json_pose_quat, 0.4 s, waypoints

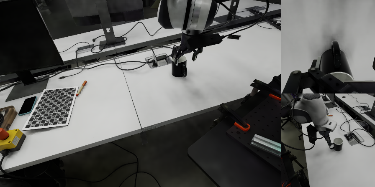R 500 -42 117, 17 -1 -99, 32 95 4, 86. Camera 33 470 523, 68 -35 -65, -55 -82 -13
{"arm": {"position": [0.500, -0.042, 0.117], "rotation": [0.086, 0.164, 0.983, 0.008], "gripper": 0.086}}

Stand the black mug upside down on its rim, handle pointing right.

{"arm": {"position": [0.509, -0.055, 0.117], "rotation": [0.102, 0.158, 0.982, -0.016]}}
